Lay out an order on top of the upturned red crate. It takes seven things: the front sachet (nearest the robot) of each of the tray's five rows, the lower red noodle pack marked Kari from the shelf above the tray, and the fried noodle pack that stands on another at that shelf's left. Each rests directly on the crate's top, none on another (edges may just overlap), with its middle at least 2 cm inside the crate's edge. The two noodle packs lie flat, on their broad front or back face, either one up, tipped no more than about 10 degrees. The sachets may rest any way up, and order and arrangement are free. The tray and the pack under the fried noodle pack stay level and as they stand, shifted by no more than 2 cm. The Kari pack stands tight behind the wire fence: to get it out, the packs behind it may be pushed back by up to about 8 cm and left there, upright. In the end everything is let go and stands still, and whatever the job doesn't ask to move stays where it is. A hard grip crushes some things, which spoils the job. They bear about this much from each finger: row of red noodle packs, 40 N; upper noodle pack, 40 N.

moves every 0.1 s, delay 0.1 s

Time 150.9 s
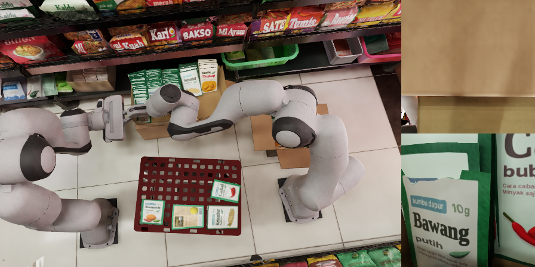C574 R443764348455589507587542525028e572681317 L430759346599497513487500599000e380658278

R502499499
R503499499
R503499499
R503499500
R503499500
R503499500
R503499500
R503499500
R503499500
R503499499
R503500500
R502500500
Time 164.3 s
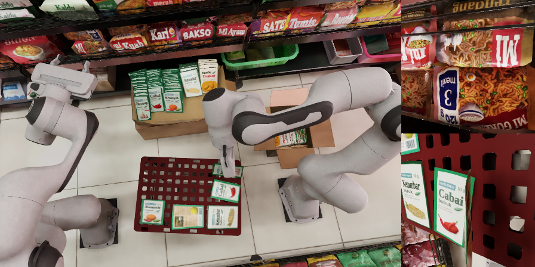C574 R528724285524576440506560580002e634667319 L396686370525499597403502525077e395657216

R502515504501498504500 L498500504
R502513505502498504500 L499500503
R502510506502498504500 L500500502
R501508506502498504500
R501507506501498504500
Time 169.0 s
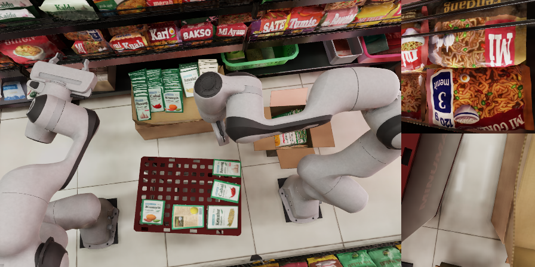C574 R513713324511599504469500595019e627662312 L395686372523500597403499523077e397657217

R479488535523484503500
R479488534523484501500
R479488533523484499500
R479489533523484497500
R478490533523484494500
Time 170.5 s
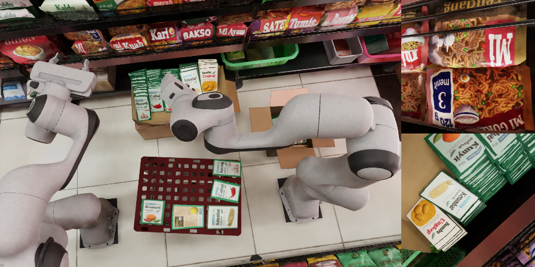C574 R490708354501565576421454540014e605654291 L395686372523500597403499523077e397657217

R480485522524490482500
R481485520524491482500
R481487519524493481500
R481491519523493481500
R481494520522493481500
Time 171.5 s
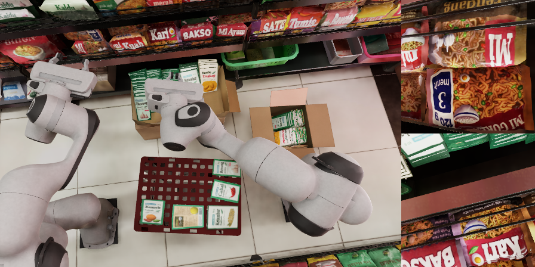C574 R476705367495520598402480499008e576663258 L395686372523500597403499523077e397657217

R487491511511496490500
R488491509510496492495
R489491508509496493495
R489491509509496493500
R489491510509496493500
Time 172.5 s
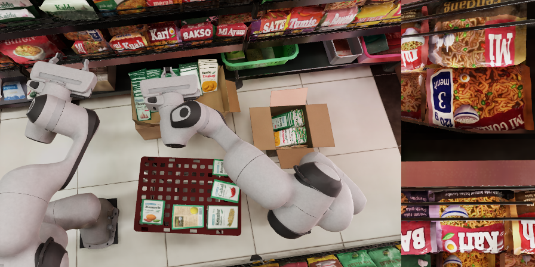C574 R471705372488502599401500488000e566671255 L395686372523500597403499523077e397657217

R496491504
R497491504
R497493504
R498496502
R499498501
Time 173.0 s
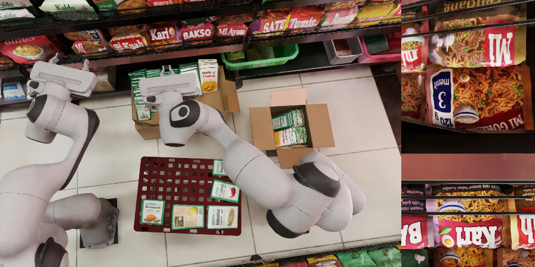C574 R470703373487500599401501487000e566671255 L395686372523500597403499523077e397657217

hold
hold
hold
hold
hold
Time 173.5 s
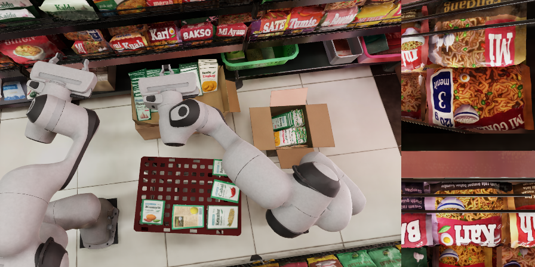C574 R470703373487500599401500487000e565671255 L395686372523500597403499523077e397657217

hold
hold
R498501515
R496501529
R494501543
R494500537
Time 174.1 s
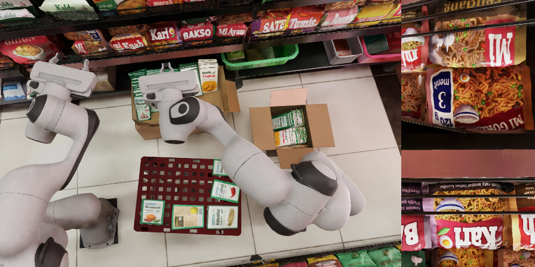C574 R469703377487500599401500487000e564672257 L395686372523500597403499523077e397657217

R492500538
R490499538
R488499541
R490499533
R491499532
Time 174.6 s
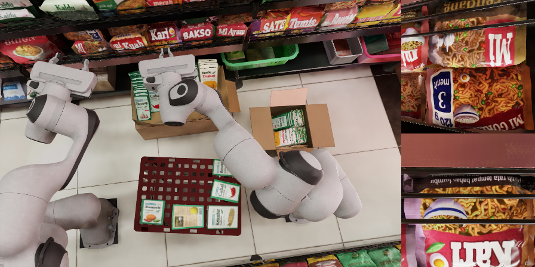C574 R468703392486500599401501486000e557677266 L395686372523500597403499523077e397657217

R491498530
R492497527
R493495525
R494495523
R495494522
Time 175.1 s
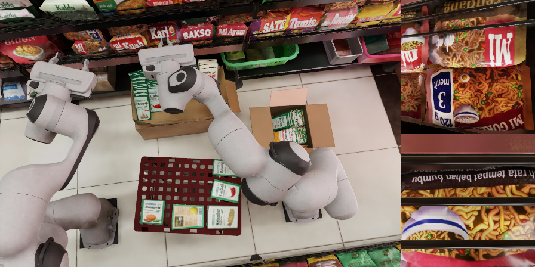C574 R467704403486499599401500486000e552683274 L395686372523500597403499523077e397657217

R496494523
R497494525
R497494526
R497494527
R498494520
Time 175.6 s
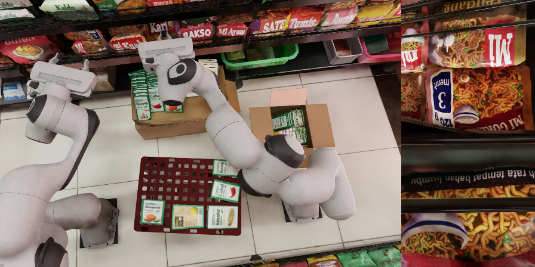C574 R466705411486499599401499486000e550686280 L395686372523500597403499523077e397657217

R498493513
R498493506
R499493503
R498492492
R498490481
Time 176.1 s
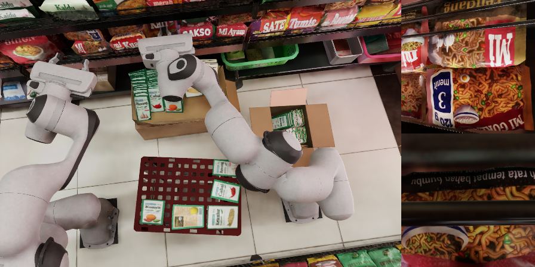C574 R465705414486499599401499486000e550687283 L395686372523500597403499523077e397657217

R497482476496501499500
R498474473492501498500
R502465482486502497500
R507459492481502497500
R509466496484502498500
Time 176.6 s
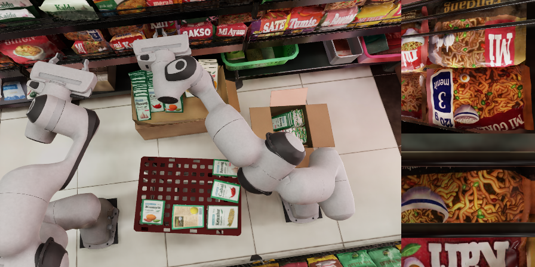C574 R462700410486505599401500486000e551685282 L395686372523500597403499523077e397657217

R508475498489500499500
R507486497493500500500
R504496495495501499500
R502500494496501499500
R502499494497501498500
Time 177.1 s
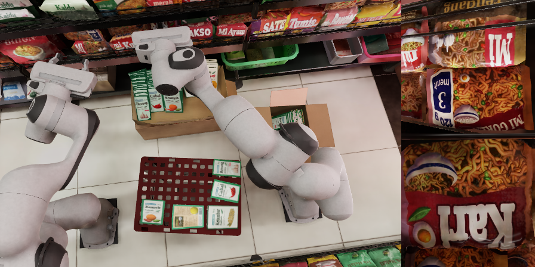C574 R464693410486514598401499486000e557679285 L395686372523500597403499523077e397657217

R504497495498501499500
R504495496
R504496497
R503498497
R503501497
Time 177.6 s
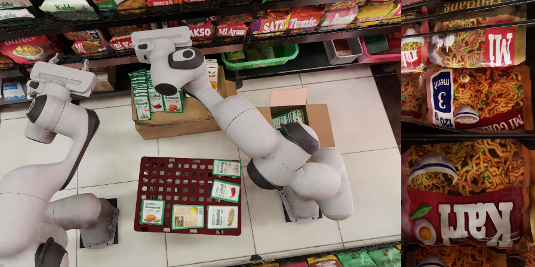C574 R464692410486516598401500486000e558678285 L395686372523500597403499523077e397657217

R502503498
R501503498
hold
hold
R500498501
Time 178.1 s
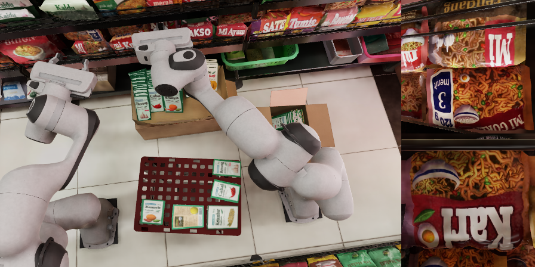C574 R464693409487518598401500486000e558677285 L395686372523500597403499523077e397657217

R501498501
R500498501
hold
hold
hold
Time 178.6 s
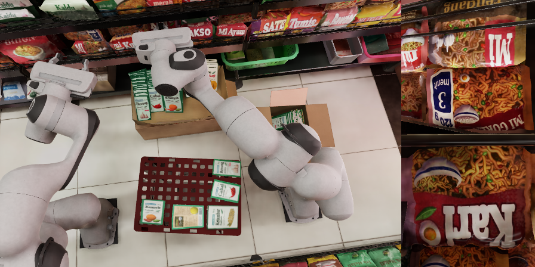C574 R465693409487517598401500487000e558677285 L395686372523500597403499523077e397657217

hold
R498502510499500500500
R497503519498500500500
R496505527497500499500
R494506533
R492508529
R490511522
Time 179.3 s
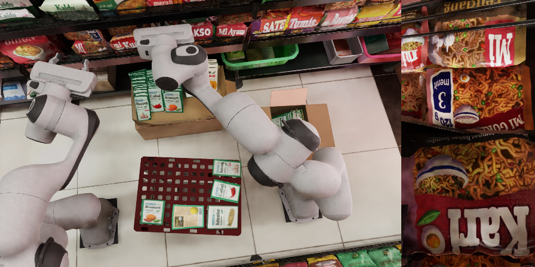C574 R466694414488522597401499488000e558678288 L395686372523500597403499523077e397657217

R488514515
R488515510
R489511508
R491509508
R491508508
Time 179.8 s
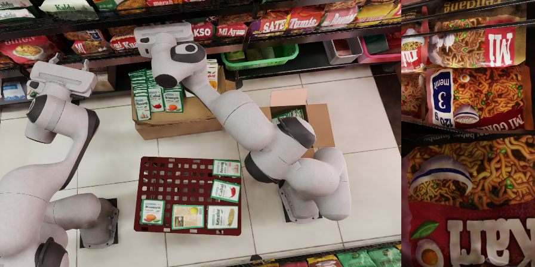C574 R465696416489521597401501489000e556681290 L395686372523500597403499523077e397657217

R491508508
R494508505
R496508501
R498508497
R501508493
R503509490
R505509487
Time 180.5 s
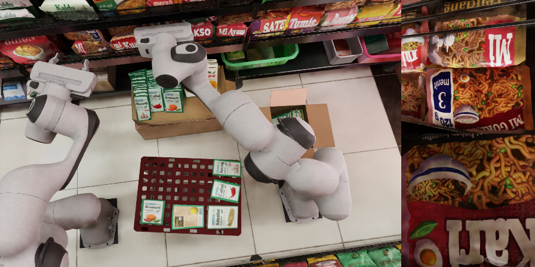C574 R465696416488521597401501487000e556681290 L395686372523500597403499523077e397657217

R507510485
R508510484
R509511483
R510512482
R510513481
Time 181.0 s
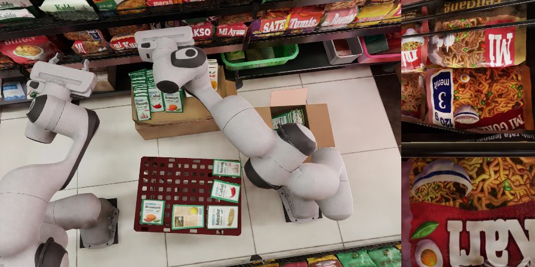C574 R466696413488519598401501488000e556680286 L395686372523500597403499523077e397657217

R510514480497499501500
R509516479497499501500
R508517479497499501500
R506518478
R505519478
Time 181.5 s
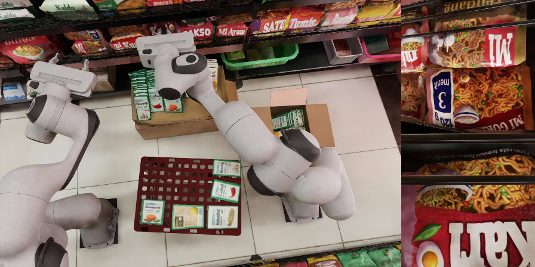C574 R467697406488519597401500487000e557677280 L395686372523500597403499523077e397657217

R504519478
R504518478
R505515479
R505512479
R506506485
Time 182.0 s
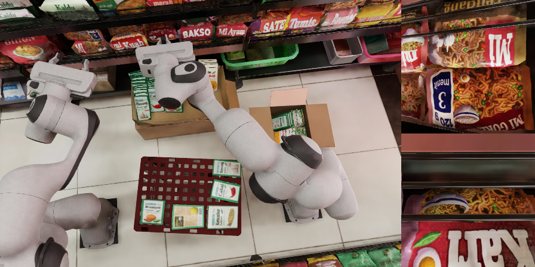C574 R466702399487521597401500486000e558676275 L395686372523500597403499523077e397657217

R507501490
R507496486500501501506
R506492481500501502506
R505491476500501503506
R505492475500501503506
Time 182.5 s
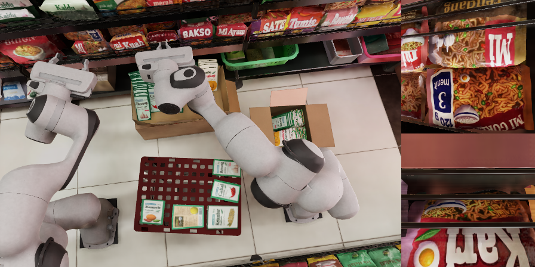C574 R466702395487521597401500487000e559675272 L395686372523500597403499523077e397657217

R506494481499501502506
R507497486498503509509
R507498489497505517509
R507499492496506522512
R506500493495507525508
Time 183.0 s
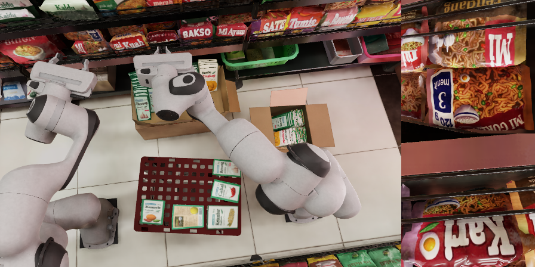C574 R466700389487521597401490489009e561673268 L395686372523500597403499523077e397657217

R506501494494508526512
R506502495494508527508
R505502495494508527512
R505502496495508527508
R504503496495508526512
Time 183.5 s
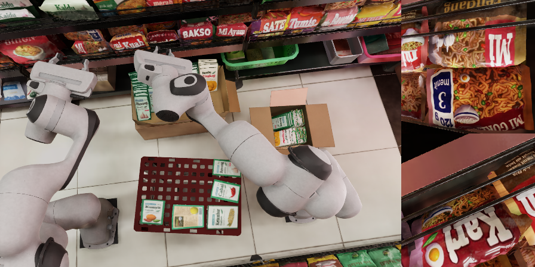C574 R467700388488524596409458499027e561673267 L395686372523500597403499523077e397657217

R503503496495508526508
R502504496495508526512
R501504497496508527508
R501504497496508527512
R500504498497508527508
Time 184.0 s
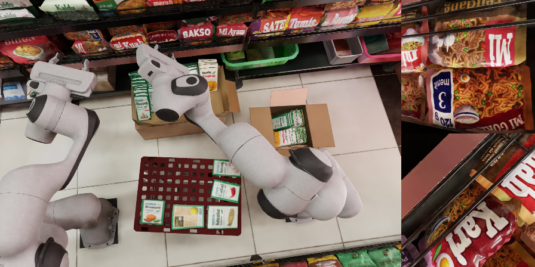C574 R468700387489527596428431511044e562673266 L395686372523500597403499523077e397657217

R500504497497508526512
R500504498497507526508
R500504497497507526512
R500503498497507527508
R500503498497507527512
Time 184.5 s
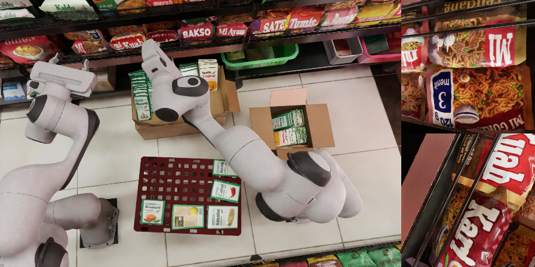C574 R468700386489530595453415521059e561674264 L395686372523500597403499523077e397657217

R500504497497507527508
R500504497497507527512
R500504497497507526508
R500504498498505519505
R500503499500503511500
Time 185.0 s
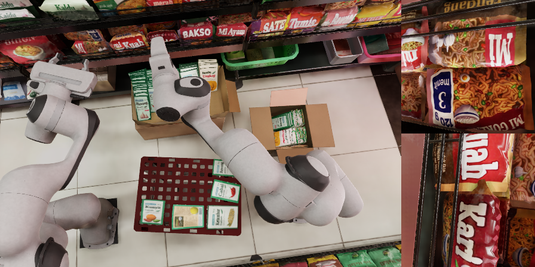C574 R468701385488532594488405530077e560675262 L395686372523500597403499523077e397657217

R500503499500502506500
R500503499501501503500
R500503499
R500503499
R499503499
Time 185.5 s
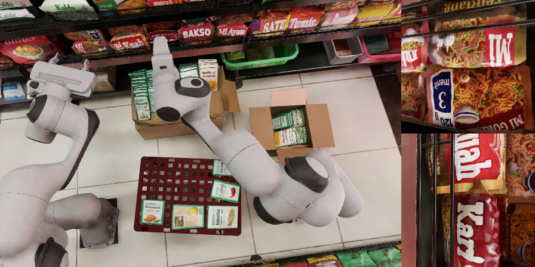C574 R468701385488532594495405531077e559675261 L395686372523500597403499523077e397657217

R499503499
hold
hold
hold
hold
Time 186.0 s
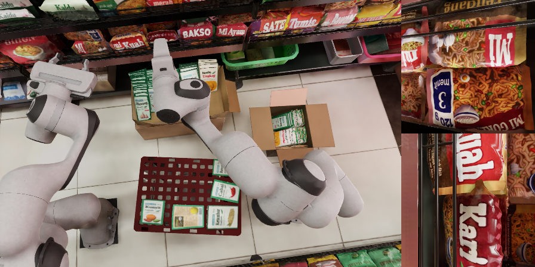C574 R468702385488531594496405530077e558677260 L395686372523500597403499523077e397657217

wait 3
R498503510497500500500
R496506517495500500500
R495507522494500499500
R493506524494499498500
R492502522495498498500
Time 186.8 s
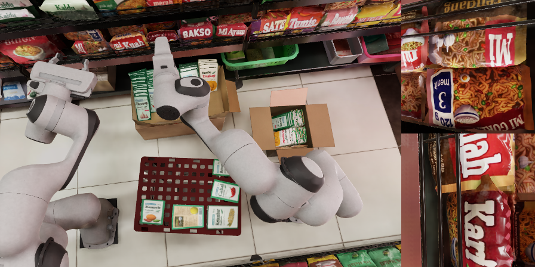C574 R468704388489533594497406533077e557677262 L395686372523500597403499523077e397657217

R492499518496498498500
R493497513496498498500
R494497511496498498500
R494497510497498498500
R495497511497498498500
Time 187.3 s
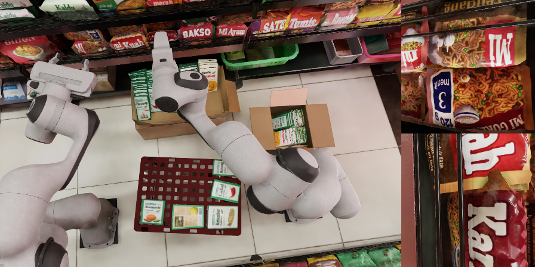C574 R467707394489536592497407536077e556679268 L395686372523500597403499523077e397657217

R495497511497498497500
R496497510497498497500
R496495507497498498500
R496494505498498498500
R496493503498498498500
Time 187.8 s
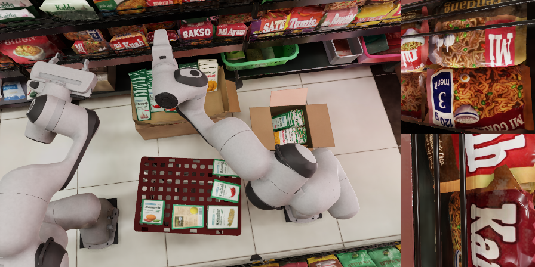C574 R466708396489538592497407538077e555679271 L395686372523500597403499523077e397657217

R496493503498498498500
R497493503498498498500
R498493503
R500495502
R501497500
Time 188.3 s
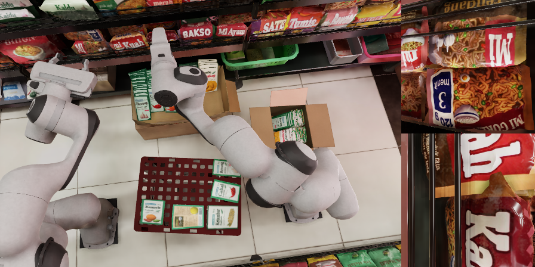C574 R465707397487539591495408538077e555679272 L395686372523500597403499523077e397657217

hold
R501502498
R500502499
R500502499
hold
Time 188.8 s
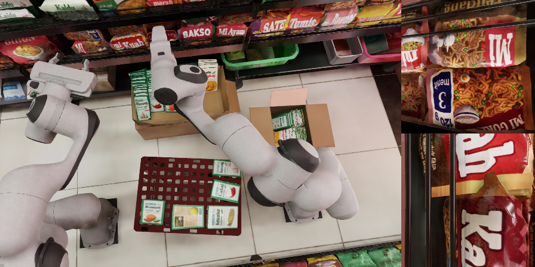C574 R465706397487540591494408540077e556678273 L395686372523500597403499523077e397657217

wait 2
R500502502
R500503505
R500504506
R499505509
R499506511
R498506511
R496505512
R494504513
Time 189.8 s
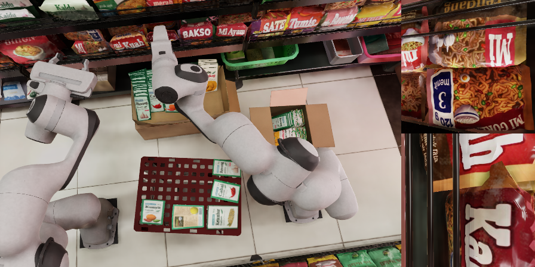C574 R466708399488541590494409541077e556678274 L395686372523500597403499523077e397657217

R493504512
R493503510
R494502508
R494502505
R494503504
